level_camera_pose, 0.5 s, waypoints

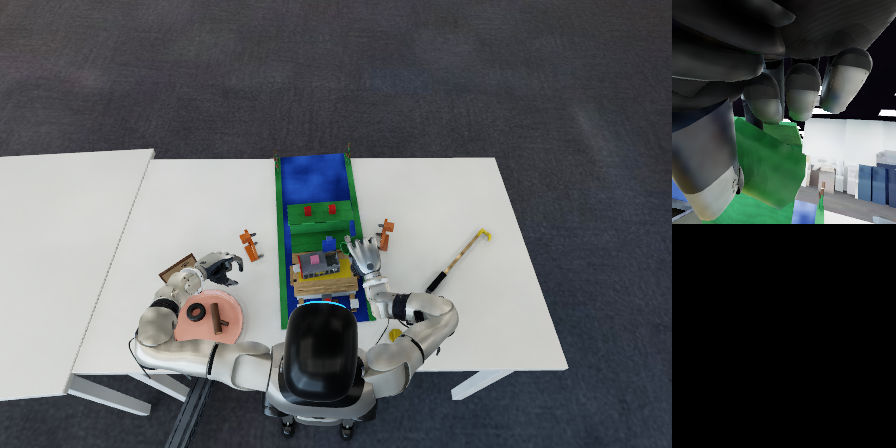R 59 977 515, -26 72 65, 23 69 -68, 35, tips -14 -74 126, -14 -122 125, -1 -83 78, 13 -85 73, 29 -88 66. L -236 997 437, 69 70 -15, 20 1 98, 30, tips 20 69 134, 19 111 132, 19 80 82, 32 83 74, 44 86 63. Camera 1119, 2 86 51, 100 -2 0
R515744379474572565523569432035t500500500i500500500m500500500r500500500l500500500 L441749359569570485520501598030t500500500i500500500m500500500r500500500l500500500

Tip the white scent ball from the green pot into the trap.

R537752364445563555469546417000 L441749359569570485520501598034i500499500
